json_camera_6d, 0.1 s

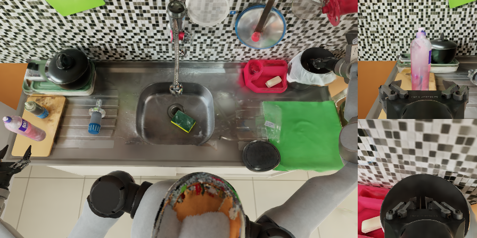R 629 -281 1052, -11 -39 91, 99 -16 6, 19. L -659 109 915, 1 -81 58, 100 1 0, 93. Camera 1139, 0 -35 -94
{"right": {"position": [0.629, -0.281, 1.052], "rotation": [-0.123, -0.907, -0.403, 0.986, -0.159, 0.056], "gripper": 0.019}, "left": {"position": [-0.659, 0.109, 0.915], "rotation": [0.006, -0.583, -0.813, 1.000, 0.013, -0.002], "gripper": 0.093}}

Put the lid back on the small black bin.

{"right": {"position": [0.632, -0.281, 1.050], "rotation": [-0.124, -0.907, -0.403, 0.986, -0.159, 0.054], "gripper": 0.019}, "left": {"position": [-0.659, 0.109, 0.915], "rotation": [0.008, -0.584, -0.812, 1.000, 0.015, -0.001], "gripper": 0.093}}
